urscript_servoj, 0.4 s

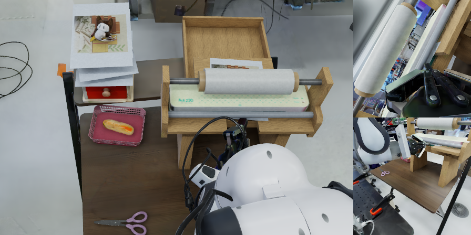R joints 11 32 -7 -133 -154 105 56, 669 -52 233, 94 -33 1, -16 -48 -87, 0. Camera 136 190 1093, 54 -7 -84, -4 -100 6
servoj([0.1944, 0.5613, -0.1164, -2.3218, -2.6915, 1.8266, 0.9825])
rq_move(255)

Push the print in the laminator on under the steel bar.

servoj([0.1984, 0.5934, -0.1179, -2.2756, -2.6652, 1.8527, 0.9788])
